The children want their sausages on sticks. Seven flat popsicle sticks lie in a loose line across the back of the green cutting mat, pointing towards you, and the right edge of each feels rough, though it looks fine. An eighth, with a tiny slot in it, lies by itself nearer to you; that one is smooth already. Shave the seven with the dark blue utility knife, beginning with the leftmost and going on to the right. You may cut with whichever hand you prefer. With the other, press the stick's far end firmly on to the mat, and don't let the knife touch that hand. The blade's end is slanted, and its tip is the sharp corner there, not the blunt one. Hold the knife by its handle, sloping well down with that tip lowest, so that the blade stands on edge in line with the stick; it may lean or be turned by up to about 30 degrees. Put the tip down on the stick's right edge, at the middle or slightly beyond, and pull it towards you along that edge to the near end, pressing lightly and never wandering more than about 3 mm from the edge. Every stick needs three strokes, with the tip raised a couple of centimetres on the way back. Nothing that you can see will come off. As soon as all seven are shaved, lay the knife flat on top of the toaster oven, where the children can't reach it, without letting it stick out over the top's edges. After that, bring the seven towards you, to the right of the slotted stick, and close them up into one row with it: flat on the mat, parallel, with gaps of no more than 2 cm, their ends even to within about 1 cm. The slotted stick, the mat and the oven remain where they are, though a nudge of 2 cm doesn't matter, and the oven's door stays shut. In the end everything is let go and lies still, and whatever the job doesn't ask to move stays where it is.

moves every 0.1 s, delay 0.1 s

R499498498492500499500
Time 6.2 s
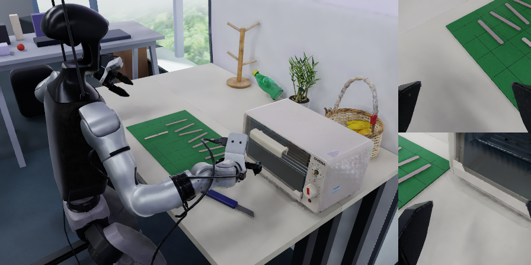C530 R526635444538538584592491462082e467621389 L431626546582556505499511401082e374607504

R498495497484501499500
R497494495478501498495
R496495494477501498495
R495497491476501498494
R495497491476501498500
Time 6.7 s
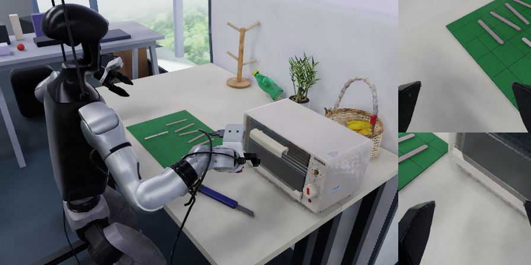C530 R525633442539557572592479467077e470615387 L431626546582556505499511401082e374607504

R495497490476500498495
R495498488476500498500
R494499487477500499495
R494500487477500499500
R495499486476499498500
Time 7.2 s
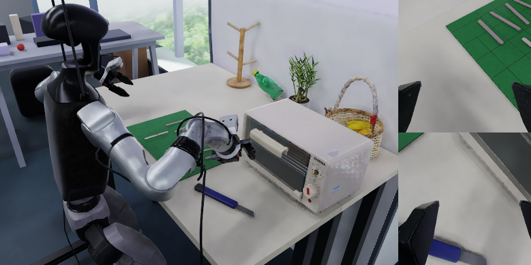C530 R522630439540577550592466479070e477604386 L431626546582556505499511401082e374607504

R495500484476498498500
R495500483476498498495
R494501483476498499495
R494502482476497499494
R494501481476496499500
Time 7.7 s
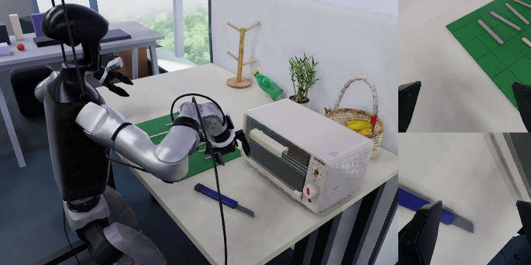C530 R519628434541588524591458499065e481593389 L431626546582556505499511401082e374607504

R493503480477495499495
R493502481477494499500
R493503480477493500495
R494503481478491500500
R495507481479490501500
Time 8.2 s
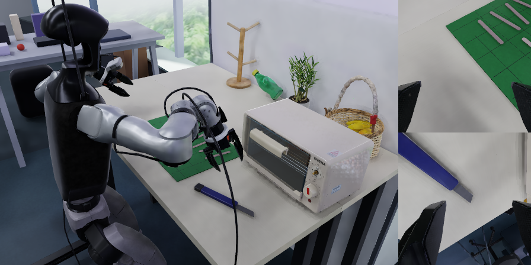C530 R515628428540592499589462524057e483585391 L431626546582556505499511401082e374607504

R495509483480489501500
R498511488481487501500
R500513491482486501500
R503515496484484503500
R505515499486484504500e504497509
